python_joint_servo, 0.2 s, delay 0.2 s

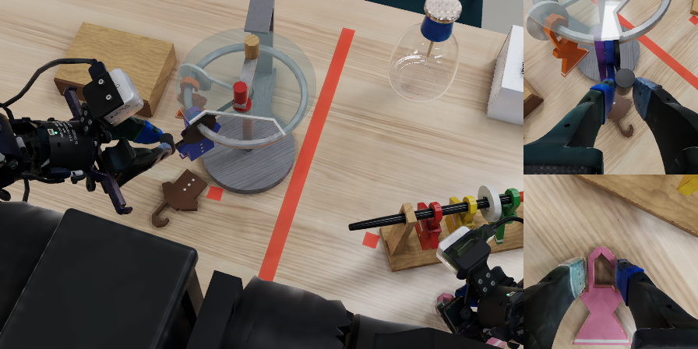R joints 17 54 -60 64 31 27 -8, 234 -229 13, 26 35 -90, 81 -59 0, 22. L joints 12 -54 19 100 -36 -23 11, 265 145 153, 58 -58 -57, -71 -71 1, 16. Camera -49 -77 800, 43 14 -89, 31 -95 0
right.servo_j([0.303, 0.935, -1.055, 1.122, 0.536, 0.478, -0.144])
right.gripper.move(0.022)
left.servo_j([0.218, -0.934, 0.331, 1.751, -0.633, -0.395, 0.188])
left.gripper.move(0.016)

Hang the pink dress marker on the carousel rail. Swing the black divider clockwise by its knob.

right.gripper.move(0.000)
left.servo_j([0.062, -0.944, 0.349, 1.573, -0.638, -0.570, 0.156])
left.gripper.move(0.000)
